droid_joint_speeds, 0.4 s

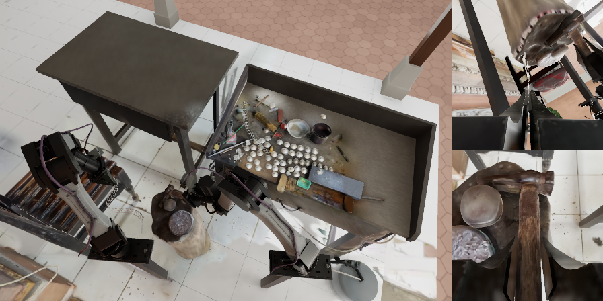R joints 54 151 66 57 -19 -6, 263 143 -121, 22 87 -45, 96 -28 -6, 26. L joints 37 121 73 -58 23 6, 250 420 3, 4 -47 -88, 56 -72 40, 1. Camera -147 -41 969, 52 2 -85, 8 -100 3

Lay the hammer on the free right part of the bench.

[0.01, -0.04, 0.03, -0.03, 0.01, 0.00, 1.00, 0.00, 0.00, 0.00, 0.00, 0.00, 0.00, 1.00]
